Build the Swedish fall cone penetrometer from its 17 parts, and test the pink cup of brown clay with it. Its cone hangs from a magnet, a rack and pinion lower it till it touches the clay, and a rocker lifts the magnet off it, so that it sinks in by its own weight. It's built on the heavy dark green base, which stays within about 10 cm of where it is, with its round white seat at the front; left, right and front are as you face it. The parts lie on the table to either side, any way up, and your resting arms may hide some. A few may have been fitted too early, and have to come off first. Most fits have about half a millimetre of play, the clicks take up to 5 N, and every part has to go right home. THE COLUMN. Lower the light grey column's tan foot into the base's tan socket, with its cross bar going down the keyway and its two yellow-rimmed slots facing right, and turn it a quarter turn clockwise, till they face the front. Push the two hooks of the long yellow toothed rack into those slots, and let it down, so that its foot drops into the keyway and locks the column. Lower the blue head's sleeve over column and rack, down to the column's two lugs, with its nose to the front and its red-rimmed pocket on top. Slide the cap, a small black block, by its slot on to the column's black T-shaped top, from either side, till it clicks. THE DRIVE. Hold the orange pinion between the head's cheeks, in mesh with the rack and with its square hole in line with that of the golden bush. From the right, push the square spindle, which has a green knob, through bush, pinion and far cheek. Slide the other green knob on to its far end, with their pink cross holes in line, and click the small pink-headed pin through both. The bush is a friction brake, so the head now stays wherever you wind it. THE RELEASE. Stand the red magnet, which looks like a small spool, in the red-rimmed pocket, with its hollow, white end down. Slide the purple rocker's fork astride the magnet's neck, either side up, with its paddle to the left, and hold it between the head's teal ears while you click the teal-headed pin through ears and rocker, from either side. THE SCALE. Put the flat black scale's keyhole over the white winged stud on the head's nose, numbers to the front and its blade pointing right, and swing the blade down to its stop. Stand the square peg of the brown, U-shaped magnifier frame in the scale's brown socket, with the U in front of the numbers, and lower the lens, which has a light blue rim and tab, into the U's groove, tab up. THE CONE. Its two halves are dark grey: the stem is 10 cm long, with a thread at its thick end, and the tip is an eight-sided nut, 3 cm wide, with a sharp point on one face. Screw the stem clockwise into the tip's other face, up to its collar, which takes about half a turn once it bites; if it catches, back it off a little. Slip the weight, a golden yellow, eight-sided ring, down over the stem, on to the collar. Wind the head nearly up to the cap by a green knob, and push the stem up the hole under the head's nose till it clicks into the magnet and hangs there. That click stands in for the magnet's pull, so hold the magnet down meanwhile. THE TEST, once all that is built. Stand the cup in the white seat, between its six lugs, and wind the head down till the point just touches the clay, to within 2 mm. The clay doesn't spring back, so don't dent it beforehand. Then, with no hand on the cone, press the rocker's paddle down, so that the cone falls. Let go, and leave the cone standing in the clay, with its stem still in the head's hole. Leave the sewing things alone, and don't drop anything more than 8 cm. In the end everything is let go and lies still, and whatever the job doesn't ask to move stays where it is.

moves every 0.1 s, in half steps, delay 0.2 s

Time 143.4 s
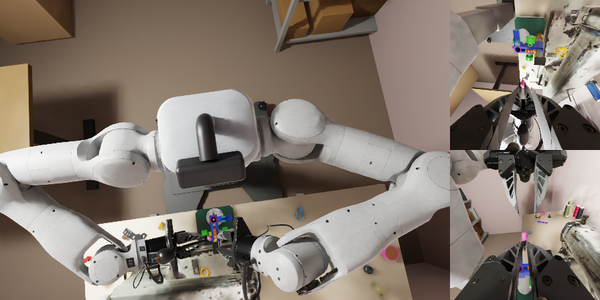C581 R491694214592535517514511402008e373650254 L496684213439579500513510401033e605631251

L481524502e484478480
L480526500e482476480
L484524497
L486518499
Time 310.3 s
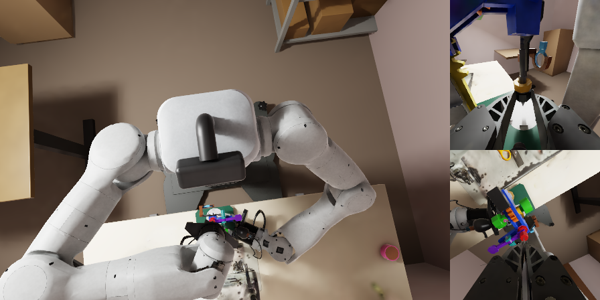C581 R492707223497598522407489536000e417628204 L490749222410526536538504592028e591688248

hold
hold
hold
hold
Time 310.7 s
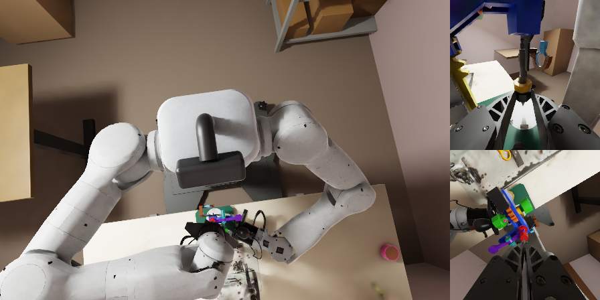C581 R492707223497598522407489536000e417626205 L490749222410526536538504592028e591688248

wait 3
R500502498 L500498502
R498504498 L500496502
R498508498 L500492502
R500510500e505478505 L502492500
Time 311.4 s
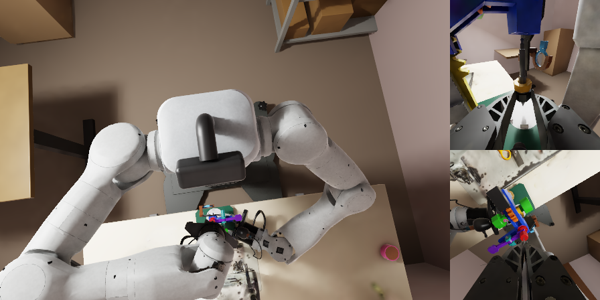C581 R492707223497598522407489536000e418625205 L490749222411526536538504592028e591688248

R500508500e507474508 L502490498
R496506497 L500488498
R498504500 L500484500
L500482500
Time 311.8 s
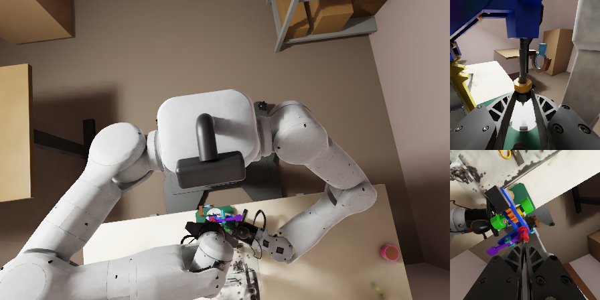C581 R492709223497598522407489536000e418622206 L490748222411526536539504592028e592688249

Re505482505 L502482498
Re507478508 L500482498
R496500497 L502484498
L500486500
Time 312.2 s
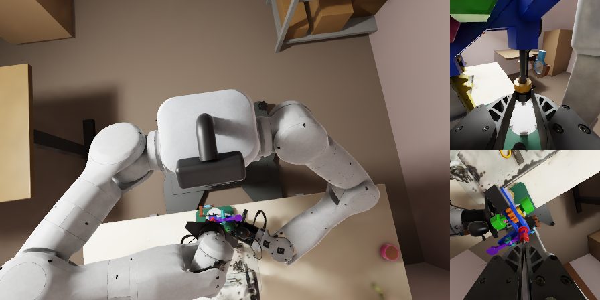C581 R492709223497598522407489536000e419621206 L490745222411526536538504592028e593687249

L500486500
L500490500
L500490500
Re507480508 L500490500
